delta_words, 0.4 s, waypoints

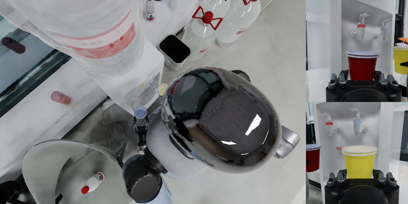R 64 924 229, -95 14 26, 27 0 96, 61. L -77 924 97, -12 1 99, 99 0 12, 58. Camera 1467, 0 98 18, 100 0 0

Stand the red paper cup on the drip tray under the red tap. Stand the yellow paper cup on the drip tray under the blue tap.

R left 34 down 45 away 5 tipaway 0 close 2 L left 3 down 44 away 36 cw 2 close 2
